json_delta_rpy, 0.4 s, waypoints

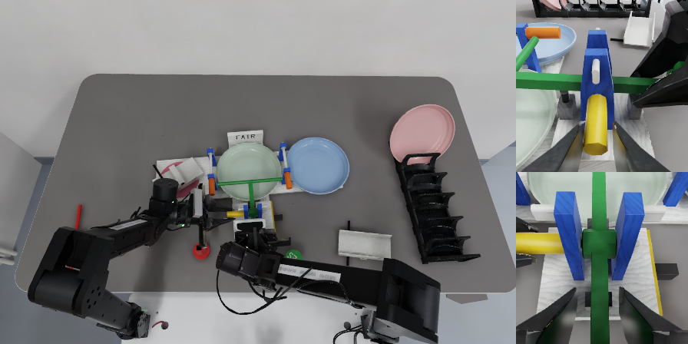R 232 7 78, 70 6 -71, 9 -100 0, 32. L 271 73 84, 10 -94 -32, -99 -10 0, 21. Camera 16 7 896, 43 -1 -90, 1 -100 1

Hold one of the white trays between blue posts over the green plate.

{"right": {"position": {"x": -30.4, "y": -1.6, "z": 30.6}, "rotation": {"roll": 0.3, "pitch": -0.1, "yaw": 0.1}, "grip": 0.38}, "left": {"position": {"x": -1.0, "y": 9.7, "z": 3.7}, "rotation": {"roll": 0.0, "pitch": -0.5, "yaw": -0.1}, "grip": 0.35}}
